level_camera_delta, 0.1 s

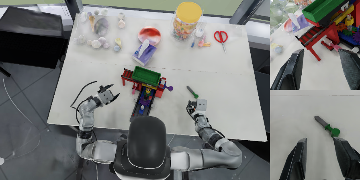R 329 917 321, 3 48 88, 100 1 -3, 37. L -85 831 349, 67 32 67, 54 41 -74, 47. Camera 993, 2 92 39, 100 -2 0

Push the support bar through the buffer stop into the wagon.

R522522505493512496499 L491502499487499492501
